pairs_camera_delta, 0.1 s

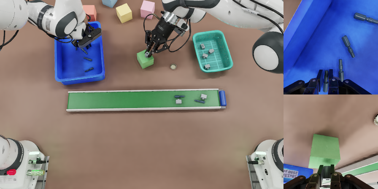R 33 -192 1083, -50 70 51, 69 68 -27, 15. L -275 -249 1178, 1 35 94, -75 62 -22, 13. Camera 1038, -2 -34 -94

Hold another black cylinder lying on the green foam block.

R: position x=+6 y=-7 z=-26 rotation rx=+3.8 ry=+2.5 rz=-2.6 grip=-14 | L: position x=+0 y=+0 z=+0 rotation rx=+0.0 ry=+0.0 rz=-0.1 grip=+1
